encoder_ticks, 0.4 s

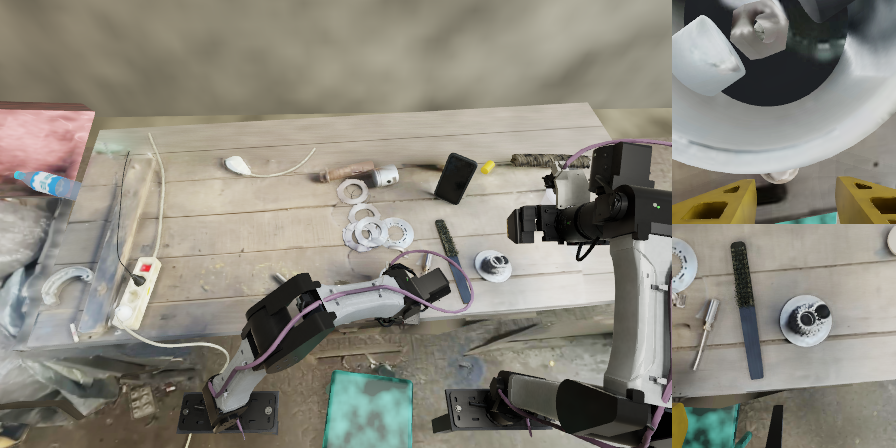R joints -12 76 97 -84 -5 -11, 270 -332 312, 46 0 -89, 0 -100 0, 94. L joints -64 123 87 -46 -12 -57, 217 -83 19, 25 -4 -97, -11 -99 1, 35. Camera -83 47 898, 53 1 -85, -1 -100 -1
1911,2917,3152,1092,1987,1925,94,1315,3448,3034,1530,1909,1396,35

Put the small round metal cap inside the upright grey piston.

1911,2917,3152,1092,1987,1925,94,1323,3458,3032,1536,1909,1406,36
